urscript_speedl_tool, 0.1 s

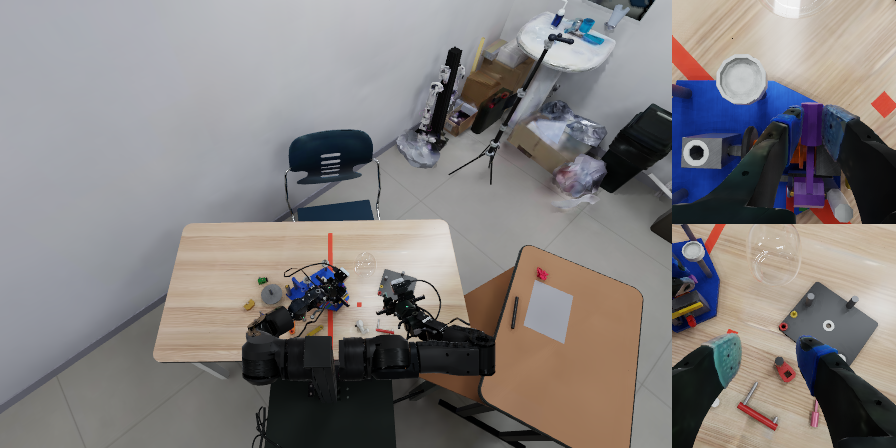R 180 1150 435, -25 64 73, 94 -1 33, 34. L 16 1283 509, 46 75 47, 71 0 -70, 13. Camera 1359, -1 85 53, 100 1 0

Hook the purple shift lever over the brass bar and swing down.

speedl(in_tool([0.000, 0.000, 0.000, 0.00, 0.00, 0.00]), a=5) # right
rq_move(160) # right
speedl(in_tool([-0.001, 0.003, 0.011, -0.02, -0.08, -0.03]), a=5) # left
rq_move(230) # left
